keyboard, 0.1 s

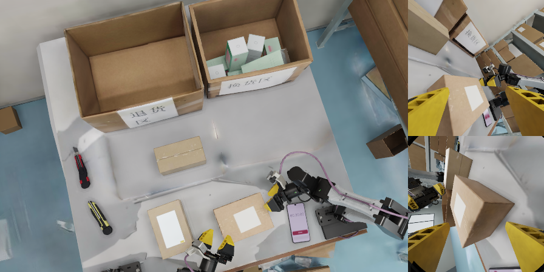R 256 1450 25, -79 52 -33, 32 80 50, 94. L 55 1367 -105, 36 8 93, 60 -78 -17, 94. Camera 1568, 0 98 19, 100 0 0

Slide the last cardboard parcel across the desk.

R> a6 w9 e1 L> a4 r4 w14 k2 e1
